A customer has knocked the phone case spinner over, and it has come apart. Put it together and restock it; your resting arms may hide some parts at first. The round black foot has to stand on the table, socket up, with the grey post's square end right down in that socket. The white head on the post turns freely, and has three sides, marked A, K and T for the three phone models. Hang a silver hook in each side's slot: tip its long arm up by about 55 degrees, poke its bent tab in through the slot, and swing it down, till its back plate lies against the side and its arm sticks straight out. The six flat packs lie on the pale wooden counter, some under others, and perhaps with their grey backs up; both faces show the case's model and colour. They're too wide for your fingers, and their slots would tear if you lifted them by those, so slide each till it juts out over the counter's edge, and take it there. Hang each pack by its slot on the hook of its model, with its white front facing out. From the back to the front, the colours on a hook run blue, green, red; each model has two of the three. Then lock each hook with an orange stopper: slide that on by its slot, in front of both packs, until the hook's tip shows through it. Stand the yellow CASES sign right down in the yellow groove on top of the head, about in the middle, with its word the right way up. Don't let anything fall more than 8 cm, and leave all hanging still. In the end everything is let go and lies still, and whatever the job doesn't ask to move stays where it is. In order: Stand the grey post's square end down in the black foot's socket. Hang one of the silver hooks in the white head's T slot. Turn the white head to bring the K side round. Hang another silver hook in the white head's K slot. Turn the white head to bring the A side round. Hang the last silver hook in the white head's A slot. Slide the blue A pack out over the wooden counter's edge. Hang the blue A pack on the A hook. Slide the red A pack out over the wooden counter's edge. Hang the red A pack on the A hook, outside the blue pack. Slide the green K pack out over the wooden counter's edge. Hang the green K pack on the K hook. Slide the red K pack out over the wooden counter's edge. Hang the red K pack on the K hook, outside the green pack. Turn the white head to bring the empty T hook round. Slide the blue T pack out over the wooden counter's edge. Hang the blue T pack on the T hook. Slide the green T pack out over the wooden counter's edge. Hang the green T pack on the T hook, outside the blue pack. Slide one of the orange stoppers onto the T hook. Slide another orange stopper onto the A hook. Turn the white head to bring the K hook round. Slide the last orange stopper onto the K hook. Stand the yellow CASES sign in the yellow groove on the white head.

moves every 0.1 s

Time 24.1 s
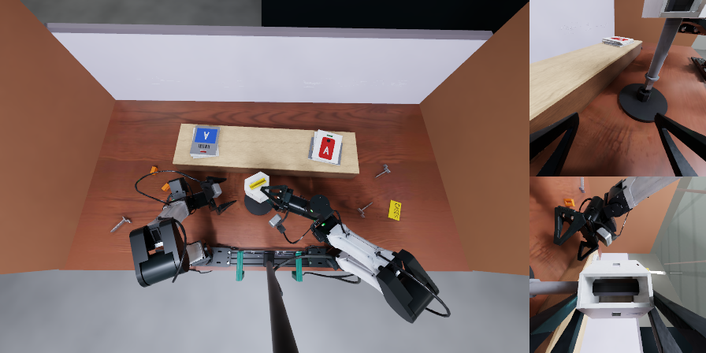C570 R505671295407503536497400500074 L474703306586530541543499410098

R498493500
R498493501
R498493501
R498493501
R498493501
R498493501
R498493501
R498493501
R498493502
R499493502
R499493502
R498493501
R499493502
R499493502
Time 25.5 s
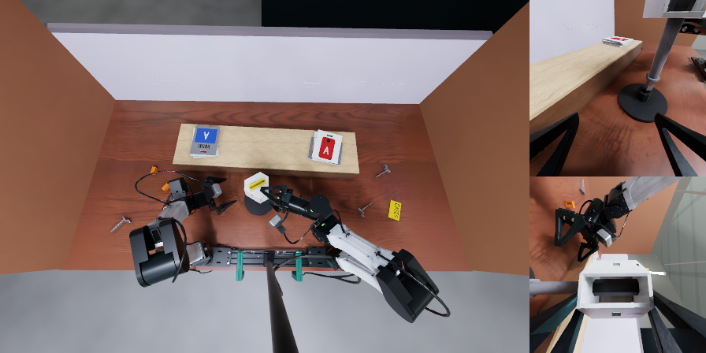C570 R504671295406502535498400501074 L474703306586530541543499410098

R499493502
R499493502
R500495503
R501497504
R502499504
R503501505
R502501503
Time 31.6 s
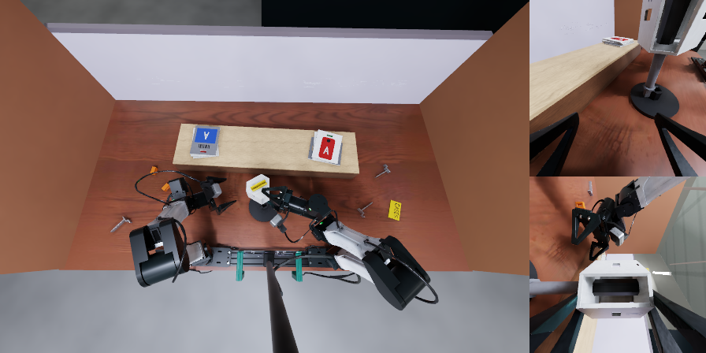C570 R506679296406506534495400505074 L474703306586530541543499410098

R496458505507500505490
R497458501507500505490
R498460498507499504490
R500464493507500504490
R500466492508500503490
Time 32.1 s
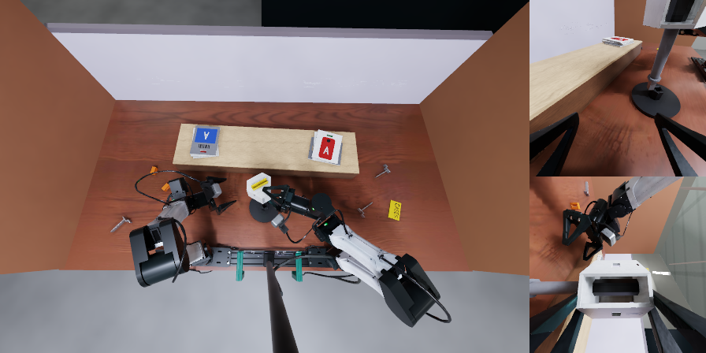C570 R507673294406506534495400504074 L474703306586530541543499410098

R499471494507500503490
R498476496507500503490
R499479498507500503490
R499483500506501503490
R499488501506501503490
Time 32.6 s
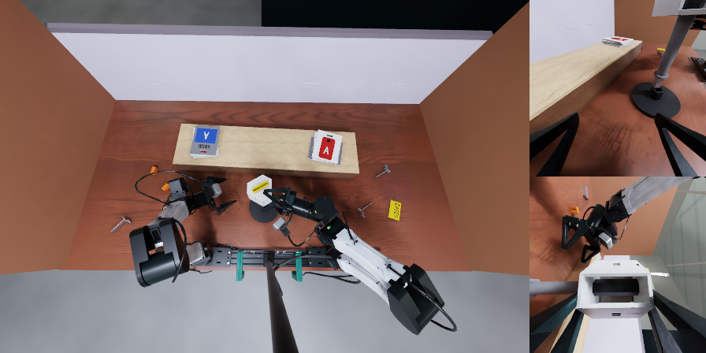C570 R507670292406505533496400503074 L474703306586530541543499410098

R499491502505501503490
R499496502504501502490
R500503502
R500501502
R500498502
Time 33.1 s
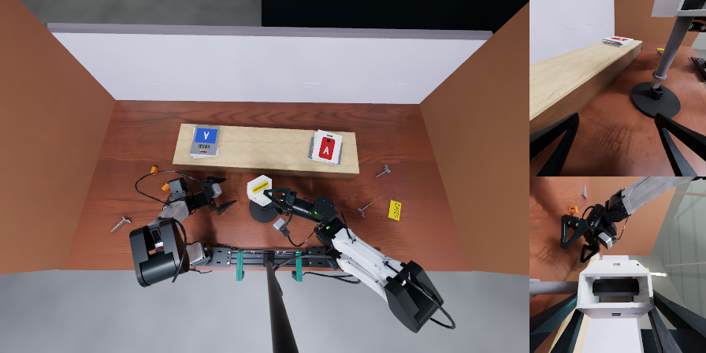C570 R507671292406504533497400502074 L474703306586530541543499410098

R499495502
R499494502
R500494502
R500494501
R499494501
R499494501
R499494501
R500494502
R500494502
R499494501
R499494501
R499494501
R499494501
R499494501
R500494502
R500494502
R500494502
R499494501
R499494501
R499494502
R500494502
R500494502
R499494501
R503480496507500505490
R507466491511500508490
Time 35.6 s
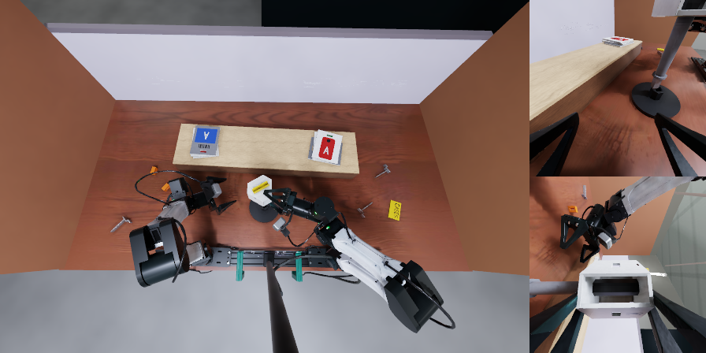C570 R507670292406502533498400500074 L474703306586530541543499410098

R511459486514500510490
R513460483514500510490
R511477485510500507490
R509488488507500505490
R504502495502501501490
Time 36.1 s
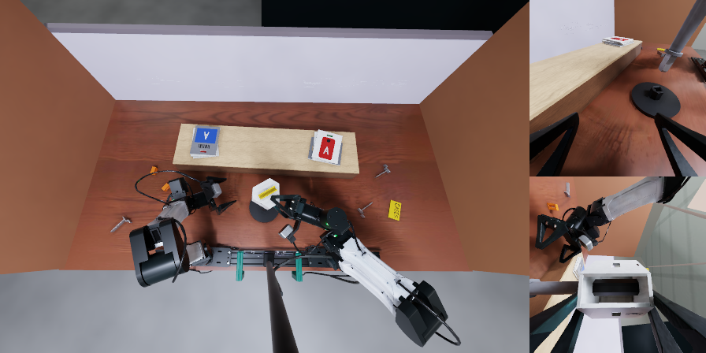C570 R511661286406489532507401488074 L474703306586530541543499410098

R501506500499501499490
R499507502499501499490
R499504502
R499503503500501500490
R499502503500501500490
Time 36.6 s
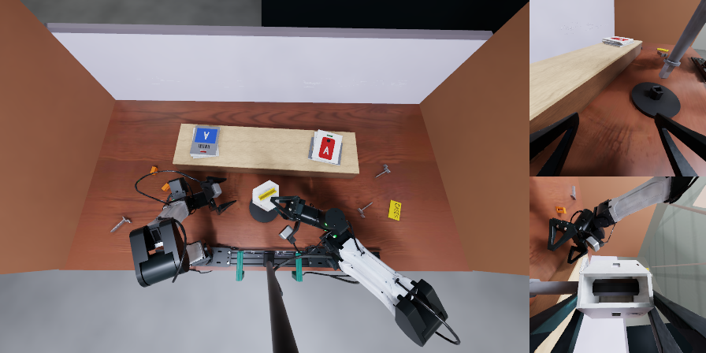C570 R511665286406493532505401491074 L474703306586530541543499410098

R499502503500501500490
R499502502500501500490
R499502503500501500490
R500501503500501500490
R500500503
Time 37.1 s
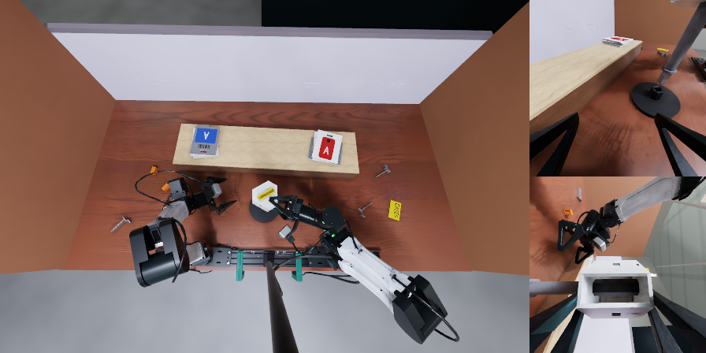C570 R511668287406496533502400495074 L474703306586530541543499410098

R500497501
R500496501
R500494501
R500494501
R500494501
R500494501
R500494501
R500494501
R500494501
R500494501
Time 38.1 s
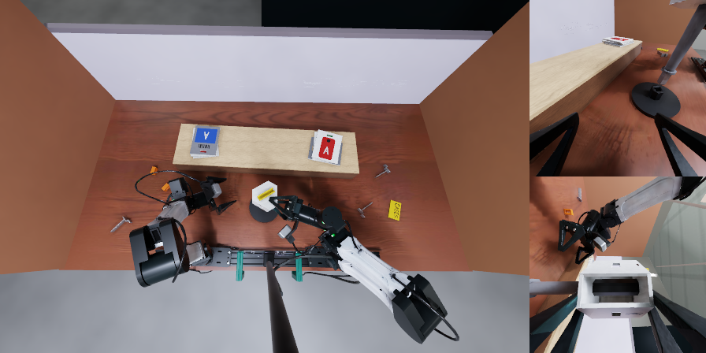C570 R511669287406496533502400495074 L474703306586530541543499410098

R500496501
R500496501
R500497502
R500497502
R500497501
R500497501
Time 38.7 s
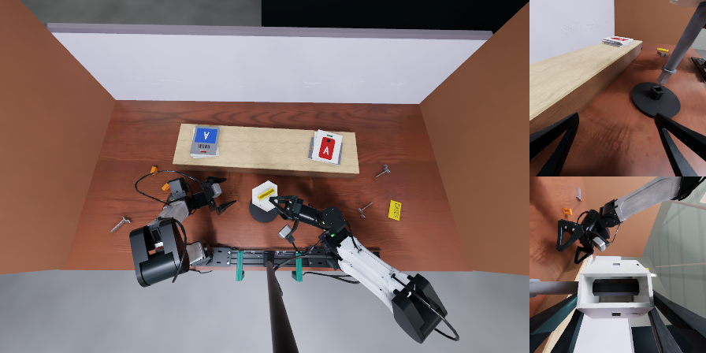C570 R511668287406496533502400494074 L474703306586530541543499410098

R500497501
R500497501
R500497501
R500497502
R500497502
R500497502
R500497502
R500497502
R500497501
R500500503499501499490
R499503504
R499503504499501499490
R499504505498501499490
R499504505498502499490
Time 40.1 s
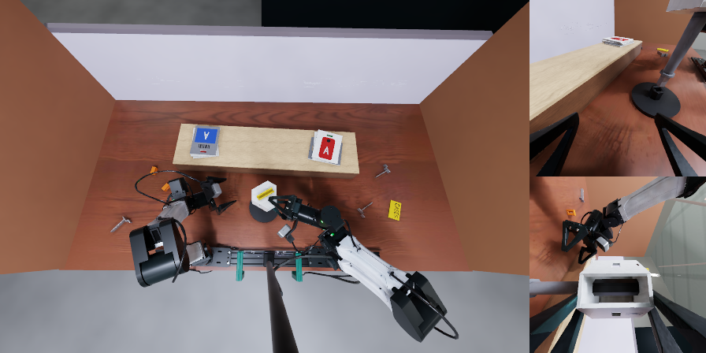C570 R510670287405499533500400497074 L474703306586530541543499410098

R500504505
R500501504
R500500503
R500499503
R500499502
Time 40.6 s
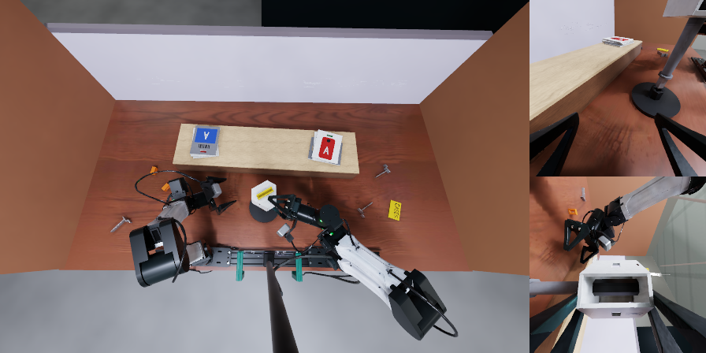C570 R510671288406499533500400498074 L474703306586530541543499410098

R501499502
R501499502
R501499502
R501499502
R501499502
R501499502
R500499502
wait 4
R500503501499500498490
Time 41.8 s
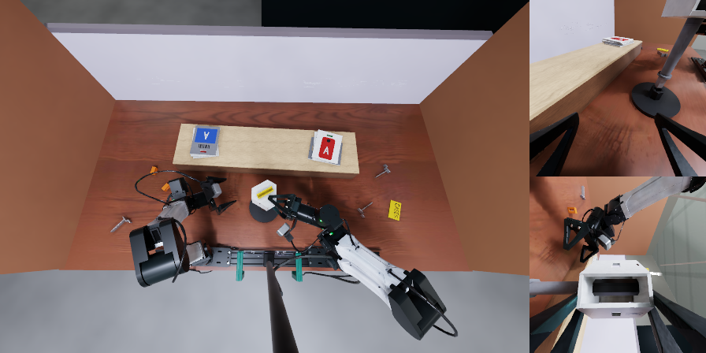C570 R510672288406499534500400498074 L474703306586530541543499410098

R500506501498500498490
R500507501498500498490
R499507501498500498490
R499509501498500498490
R499507501
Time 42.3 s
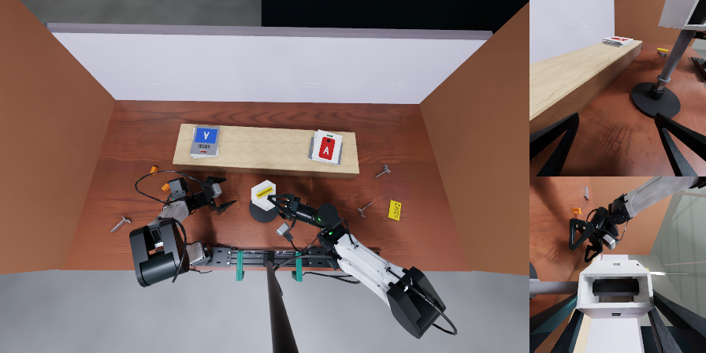C570 R510674289406503534498400501074 L474703306586530541543499410098

R499507501498499498490
R499506500
R500505500
R500504500
R500503499
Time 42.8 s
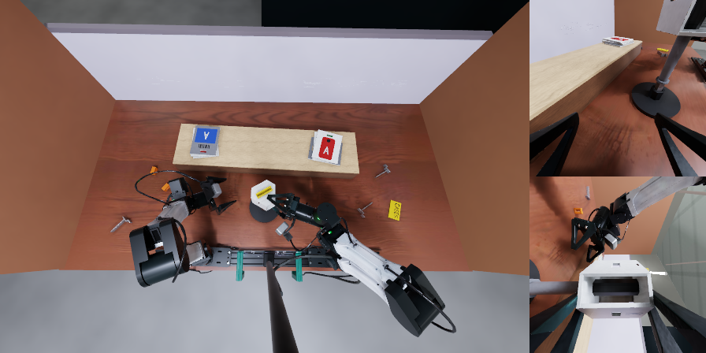C570 R510675289406504534497400502074 L474703306586530541543499410098

R500503499
R500503499
R500503499
R500503499
R500503499
R500502499
R500502499
hold
hold
R500502499
R500502499
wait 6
R500503500
R500505501
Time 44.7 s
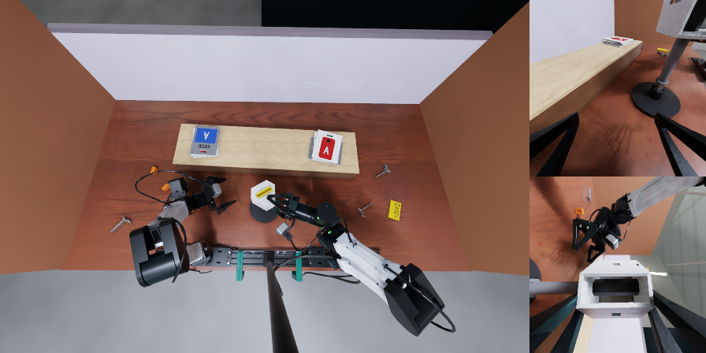C570 R510676289406504534496400502074 L474703306586530541543499410098

R500507502500500501490
R500508503501500502490
R500508504
R500506504501501502490
R499503505
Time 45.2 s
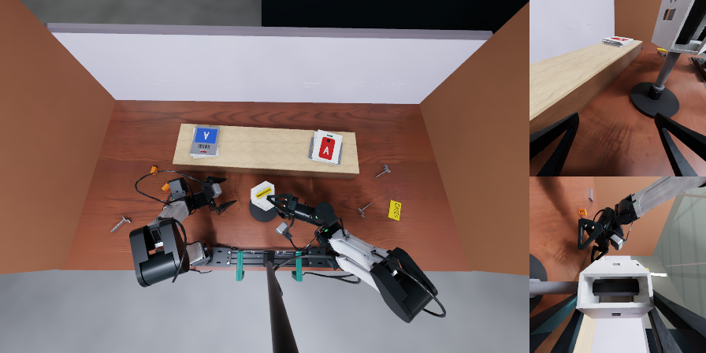C570 R510680290406503533497400502074 L474703306586530541543499410098

R498502508
R497501509
R497499510
R497498509
R496499510
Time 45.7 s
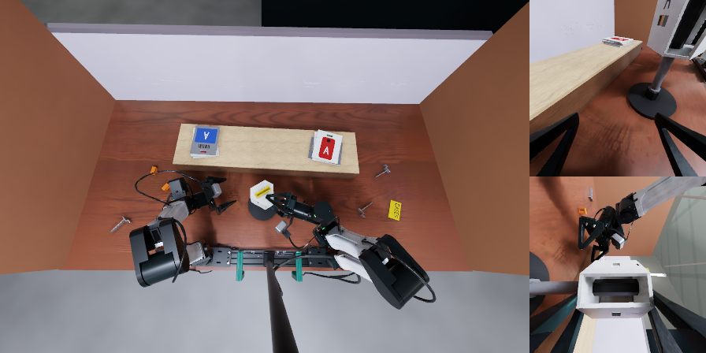C570 R509681291405502532498400501074 L474703306586530541543499410098

R496501512
R496502512
R497504510
R498503509
R499503508
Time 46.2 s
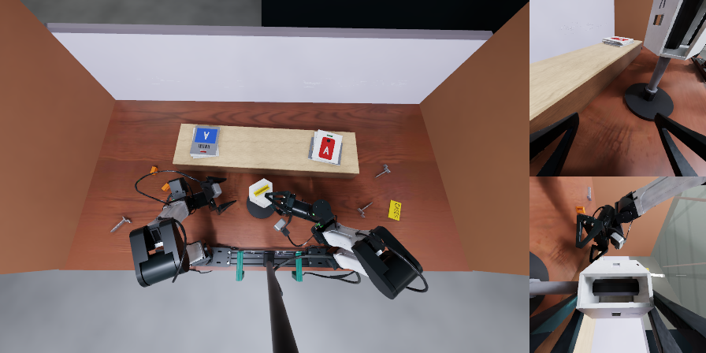C570 R508681293405500531500400500074 L474703306586530541543499410098

R499503507498503499490
R500503507499503499490
R500503507499503499490
R500503507498503499490
R500503507498503499490
R500503507499503499490
R500503507499503499490
R500503507499503499490
R500503507498503499490
R500503507499503499490
R500502504499503499525
R500501501499503499525
R500499500499502500518
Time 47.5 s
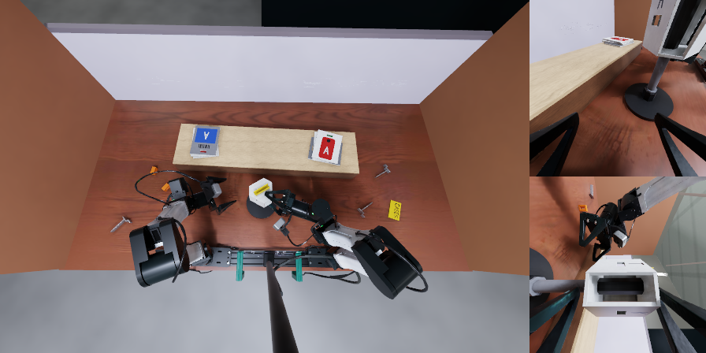C570 R508683294406503533498400502097 L474703306586530541543499410098

R500495499
R501496499
R500496498
R500496498
R500496498
R500496498
R500496498
R500496498
R499496497
R499496497
R500496498
R500496498
R500496498
R500496498
R500496497
R499496497
R499496497
R500496498
R500496498
R500496498
R500496498
R500496498
R500496497
R499496497
R500498498
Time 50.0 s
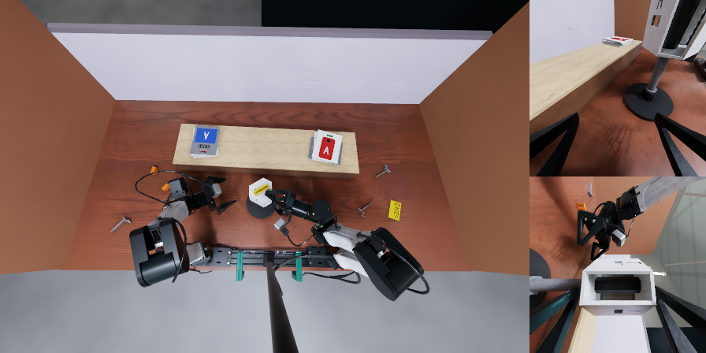C570 R508682294406502534498400501098 L474703306586530541543499410098

hold
hold
R504499501 L496498503498497502500
R507498504 L491495505497493505500
R514498504 L484490509495486508500
R520498504 L478488511493481510500
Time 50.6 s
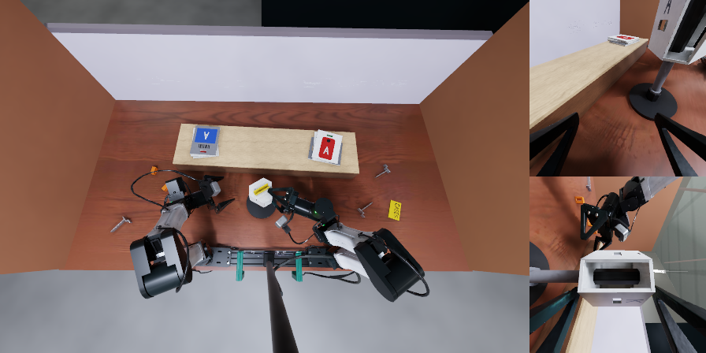C570 R512681297407501537499400500098 L471700307581535547549502413098

R528497497500497499500 L475488511491477510500
R532497491500495498500 L473490510490475508500
R533491479504493496500 L472490509491474506500
R531490471506491495500 L472490508492474505500
R522488470509490496500 L478494505493479503500
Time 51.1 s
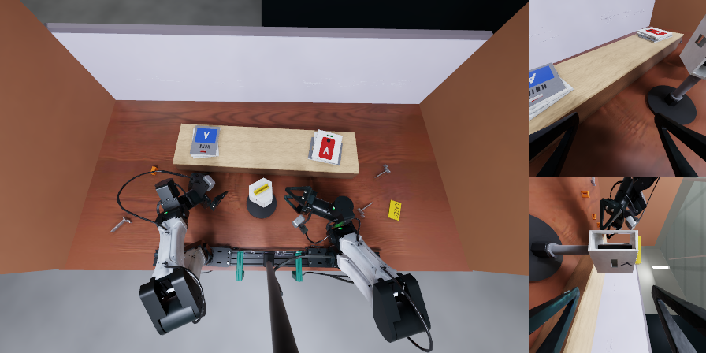C570 R527679295408506540494400502098 L463693311561545565571504430098

R517490477505492497500 L476492504494478502500
R517496483498496498500 L473488504495475501500
R514492495495500500500 L472484503498474501500
R509488505495502502500 L474484502499476500500
R505488510494503503500 L477489501498479499500
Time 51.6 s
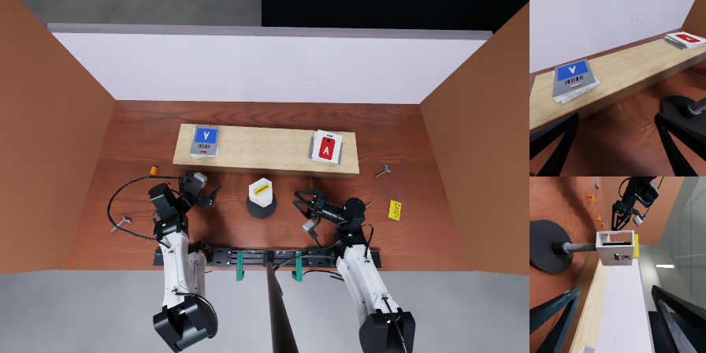C570 R534679292409510541493401509098 L455686311541546579587505451098

R503491508494502503500 L483495501497485499500
R503493508492503503500 L485496501498487499500
R504494509492504502500 L486494501499488499500
R505493510493504502500 L486492500500488499500
R505493511494504502500 L487493500500489499500
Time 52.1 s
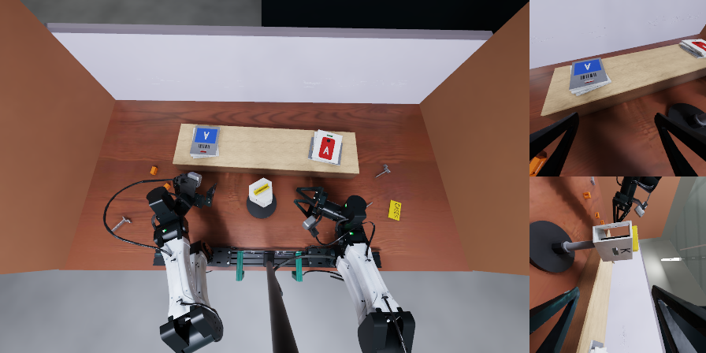C570 R535680295411512543495402518098 L451684311531545584593503464098

R505493511494504502500 L487494500500490500500
R504494510494504502500 L488494500500490500500
R504493510495504502500 L488494500500490500500
R503493508496503502500 L490495500500492500500
R502493506497502501500 L492498501500494500500
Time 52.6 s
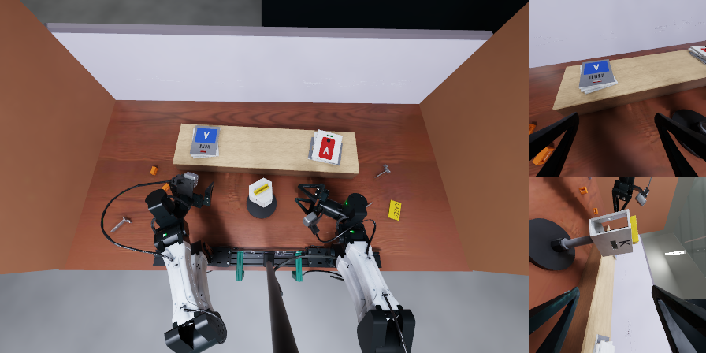C570 R536680297412514546497403525098 L449682311525544586596502471098

R501493505 L493499501500496501500
R501492504 L494499501499497501500
R501492504 L495500501499497501500
R500492504 L495499501500497502500
R500492504 L495498501500497502500
R500492504 L495499501
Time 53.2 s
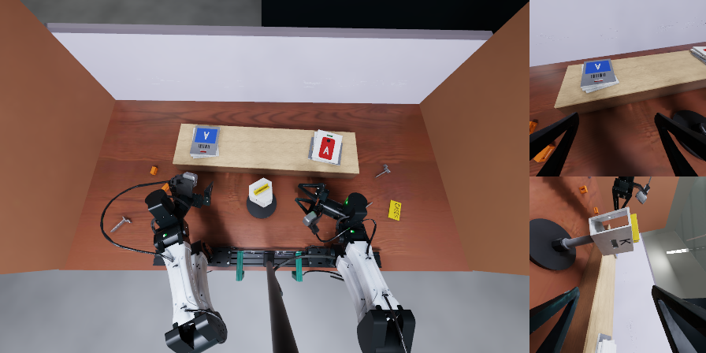C570 R537680297413515547497403526098 L448682310524544587596502473098

R500492503 L496499501
R500492503 L496499501
R500494502 L496499501
R500495502 L496499501
R500495502 L496499501
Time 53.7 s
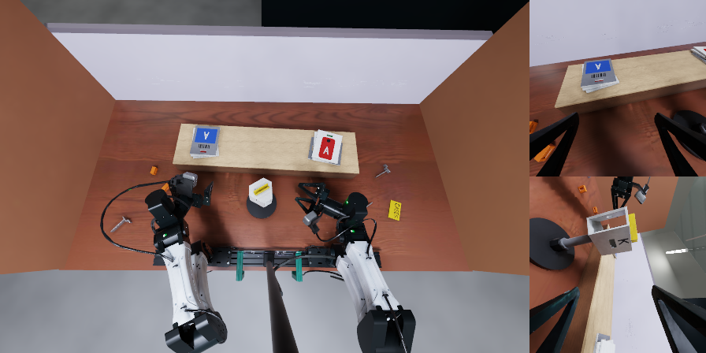C570 R537679297413514547498403525098 L448682310523544587596502473098

R500495502 L496498501
R500495502 L497498501
R500495502 L498497501
R500496501 L498497501
L499497501
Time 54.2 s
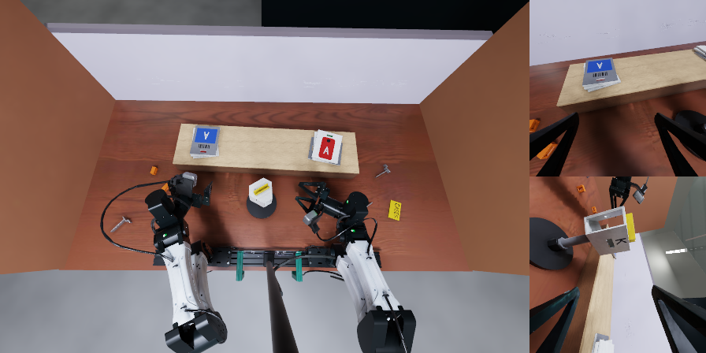C570 R537679298413514547498403525098 L447682311522545587597502474098

L499497501
L499497501
L499497501
L499497501
L499497501
L499497501
L499497501
R505502507494505502500 L492488498503493499500
R511504515487509503500 L485479495506485498500
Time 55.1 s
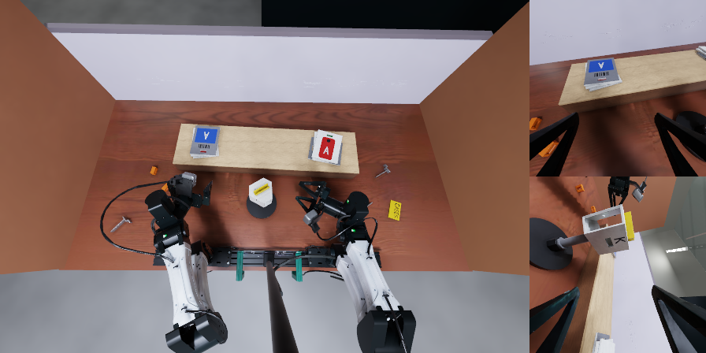C570 R537678299414515548500404529098 L447681310519544588597503478098

R515506520481513505500 L482476494507482497500
R517507522480515505500 L481478494506482496500
R518507521480516506500 L486489496503487496500
R519508521480516506500 L491495498501492497500
R520509520479517506500 L494499499500496498500
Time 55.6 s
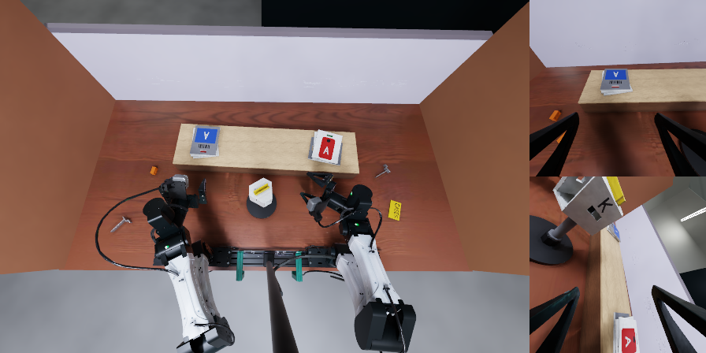C570 R544681306422524558514416552098 L442674308506536593600501493098

R521509519479517506500 L496500500
R521508519481517506500 L497500500
R522509518481517506500
R522510516481518507500
R523510515481518507500
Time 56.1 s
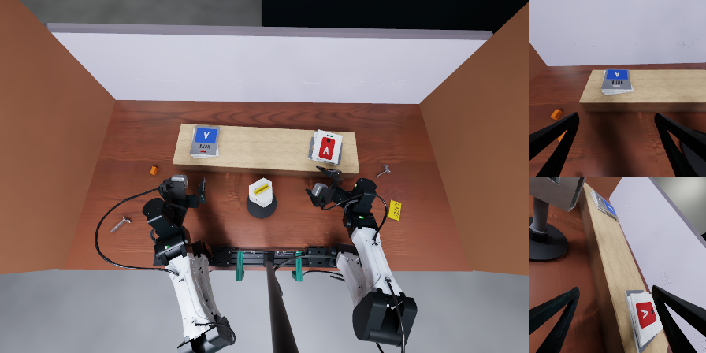C570 R553685313434536566533435568098 L442674308505536593600501495098

R523510514482518507500
R524510513482518507500
R524510512482519507500
R524510511483519507500
R525510510483519507500
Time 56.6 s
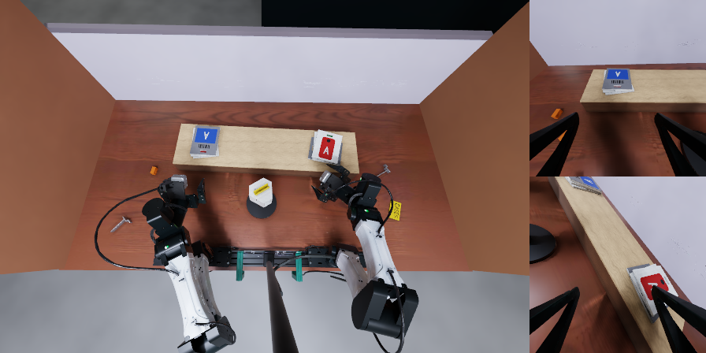C570 R562690317446548570555458572098 L441674308504537593600500495098

R525511508483519507500
R525511507483519507500
R525511506484520507500
R526511505484520507500
R526512504484520507500
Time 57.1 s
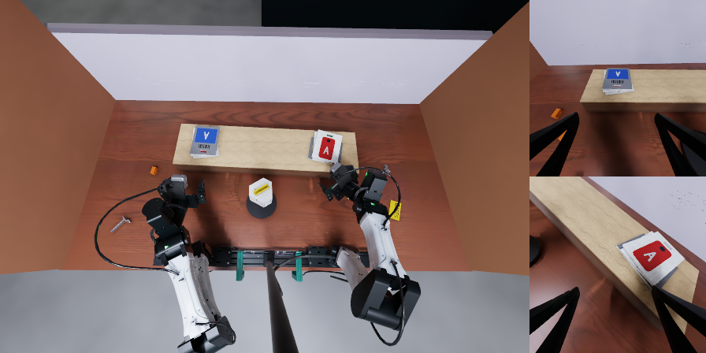C570 R572694319459560569576481562098 L441674308504537593600500495098

R526511503485520507500
R525511502485521507500
R525511500485521507500
R526511499485521506500
R526511498485521506500
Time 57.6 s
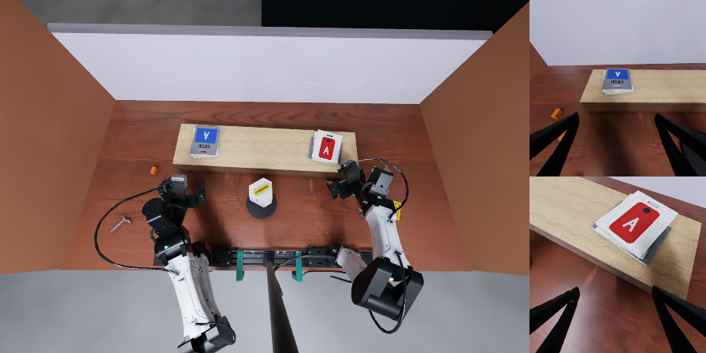C570 R581699318471572563591501541098 L441674308505537593600500495098

R526511497486521506500
R525511496486522506500
R525511495486522505500
R525511494486522505500
R526510493486522505500
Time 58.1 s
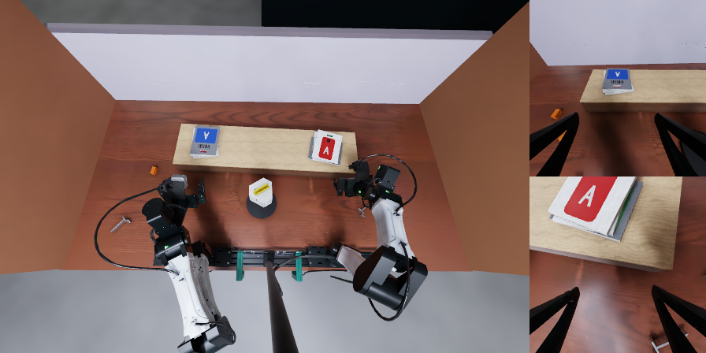C570 R591703315481582554598514513098 L441674308505537593600500495098

R525510491486522504500
R525510490487522504500
R524509489487522503500
R524510488486523503500
R524509487486523503500
